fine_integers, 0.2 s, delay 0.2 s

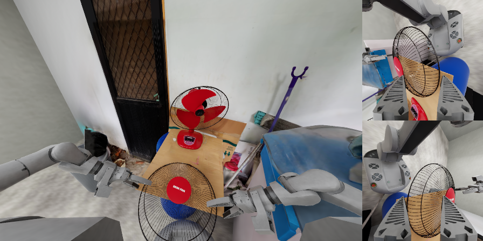R 129 -148 63, 9 71 -70, 7 70 71, 118. L 231 239 92, 12 -68 -72, 23 72 -65, 119. Base. Camera -109 24 676, 89 0 -46, 0 -100 0
12856,-14843,6316,1591,28410,11877,11846,23089,23872,9187,2467,27307,-10692,11908,0,0,0

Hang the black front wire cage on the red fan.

12580,-14849,6073,1310,28633,11906,11844,22490,24317,8936,2400,27446,-10698,11906,-18,11,1
